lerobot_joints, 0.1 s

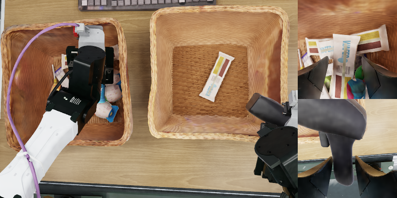R joints 35 72 81 -79 15 37, 205 -192 236, 40 -3 -92, -7 -100 0, 40. L joints -20 101 59 -10 -23 -7, 405 234 58, 64 18 -74, 2 -97 -23, 60. Camera 286 -11 855, 3 11 -99, 2 -99 -11
{"right_j1.pos": 35.0, "right_j2.pos": 71.8, "right_j3.pos": 81.2, "right_j4.pos": -78.8, "right_j5.pos": 15.0, "right_j6.pos": 37.3, "right_grip.pos": 49, "left_j1.pos": -19.5, "left_j2.pos": 100.6, "left_j3.pos": 58.9, "left_j4.pos": -10.4, "left_j5.pos": -22.8, "left_j6.pos": -7.0, "left_grip.pos": 74}

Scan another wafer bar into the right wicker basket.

{"right_j1.pos": 35.0, "right_j2.pos": 71.8, "right_j3.pos": 81.2, "right_j4.pos": -78.8, "right_j5.pos": 15.0, "right_j6.pos": 37.3, "right_grip.pos": 0, "left_j1.pos": -19.6, "left_j2.pos": 100.9, "left_j3.pos": 58.4, "left_j4.pos": -9.9, "left_j5.pos": -22.1, "left_j6.pos": -6.9, "left_grip.pos": 74}
